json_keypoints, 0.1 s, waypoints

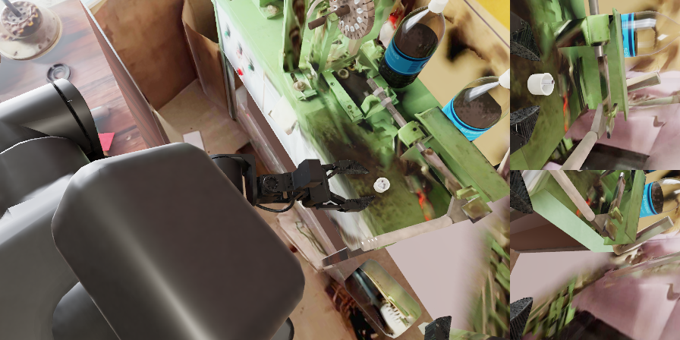R 370 -340 281, 77 20 -61, 25 -97 0, 95. L 463 -37 168, 83 -51 -21, -53 -85 0, 56. Camera 108 -55 957, 20 25 -95, 78 -62 0
{"right": {"points": [277.7, -364.5, 353.8, 355.2, -284.6, 281.1, 384.4, -395.4, 280.6]}, "left": {"points": [362.9, 24.4, 193.4, 442.6, -69.7, 167.7, 482.6, -5.1, 168.1]}}

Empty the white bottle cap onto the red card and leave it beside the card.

{"left": {"points": [382.1, 11.7, 189.1, 461.9, -82.0, 162.8, 501.6, -17.8, 162.9]}}
